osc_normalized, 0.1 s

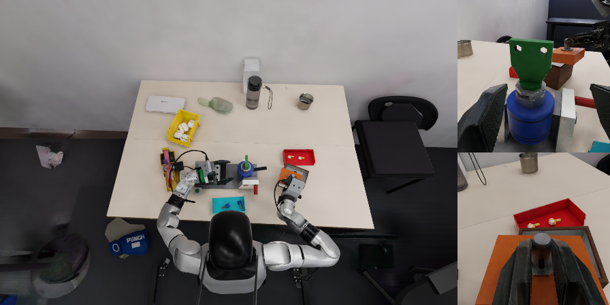R 296 -267 139, 89 -35 -28, -39 -92 -9, 16. L 329 -5 162, 16 -99 1, -99 -16 2, 70. Camera 2 0 1058, 41 0 -91, -4 -100 -2

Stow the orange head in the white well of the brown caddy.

[0.013, -0.007, -0.007, 0.002, 0.008, -0.006, 0.99, 0.000, 0.000, 0.000, 0.000, 0.000, 0.000, -0.72]
